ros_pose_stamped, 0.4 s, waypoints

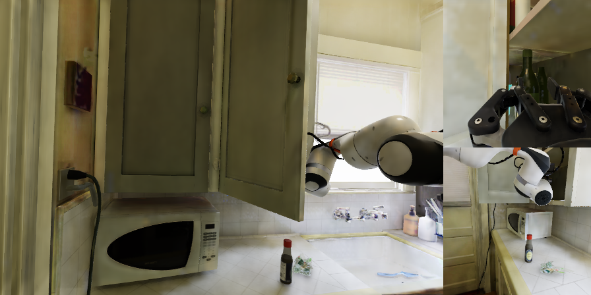R 813 -106 513, 66 63 41, 69 -73 0, 46. Camera 89 516 529, 84 -55 0, -54 -84 5
pose: {position: {x: 0.8127, y: -0.1065, z: 0.5128}, orientation: {x: -0.503, y: -0.202, z: -0.781, w: 0.311}}
gripper: {position: 0.0465}

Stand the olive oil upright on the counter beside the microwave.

pose: {position: {x: 0.8982, y: -0.0232, z: 0.5717}, orientation: {x: -0.503, y: -0.201, z: -0.780, w: 0.312}}
gripper: {position: 0.0461}
